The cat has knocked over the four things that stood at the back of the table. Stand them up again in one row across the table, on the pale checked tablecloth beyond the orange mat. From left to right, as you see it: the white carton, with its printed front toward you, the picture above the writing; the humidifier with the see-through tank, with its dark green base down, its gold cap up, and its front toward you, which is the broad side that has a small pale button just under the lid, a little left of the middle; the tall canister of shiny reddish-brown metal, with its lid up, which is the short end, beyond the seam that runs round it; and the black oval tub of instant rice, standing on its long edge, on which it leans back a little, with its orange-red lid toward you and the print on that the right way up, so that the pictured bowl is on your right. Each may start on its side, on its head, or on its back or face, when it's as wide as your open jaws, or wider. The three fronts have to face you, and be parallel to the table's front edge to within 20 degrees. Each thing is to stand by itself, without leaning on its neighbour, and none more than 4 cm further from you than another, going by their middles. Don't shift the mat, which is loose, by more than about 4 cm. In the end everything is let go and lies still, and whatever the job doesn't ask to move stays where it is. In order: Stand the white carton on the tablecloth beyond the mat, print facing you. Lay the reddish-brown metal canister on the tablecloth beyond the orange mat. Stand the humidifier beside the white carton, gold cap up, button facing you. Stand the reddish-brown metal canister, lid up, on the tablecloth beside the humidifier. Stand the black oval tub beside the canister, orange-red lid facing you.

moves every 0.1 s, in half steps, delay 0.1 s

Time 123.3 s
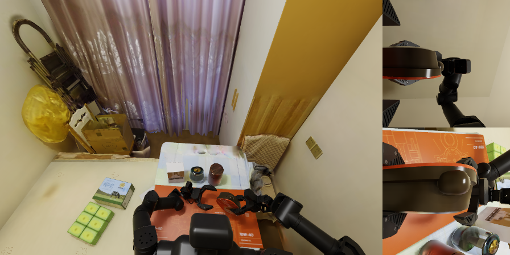C546 R565768336438577515532507595057e649696254 L545759343589464473469494405109e437745323

L498506500
L498506500
L498506500
L498506500
L498506500
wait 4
R512508519497496492490 L479496507499496504500
R525516539494492483490 L456492516497490506500
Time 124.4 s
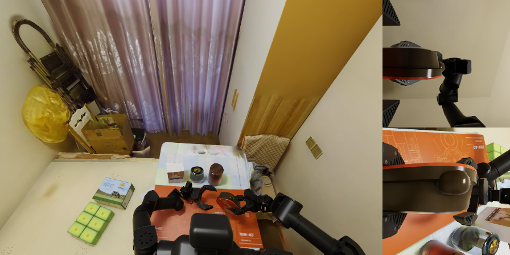C546 R566769336439578515531507595057e649696256 L545759343590465473469493405109e435744322

R533520556491490477490 L440486524497486506500
R534518560491490477490 L438482522497486506500
R531516555493492479490 L444484519497488506500
R531518555493492479490 L444484519497488504500e438478473
